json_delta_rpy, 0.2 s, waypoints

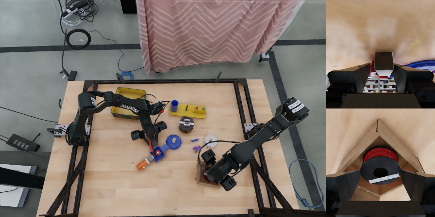R -183 -206 43, -18 29 -94, -85 -53 1, 65. L -15 79 15, -68 -25 -69, 34 -94 0, 40. Camera -299 27 1019, 43 -1 -90, -2 -100 0

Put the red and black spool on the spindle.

{"right": {"position": {"x": 16.3, "y": -3.9, "z": 71.4}, "rotation": {"roll": 0.3, "pitch": -0.1, "yaw": -0.7}, "grip": 0.33}, "left": {"position": {"x": -0.2, "y": 0.0, "z": 0.1}, "rotation": {"roll": 0.1, "pitch": -0.4, "yaw": 0.1}, "grip": 0.00}}
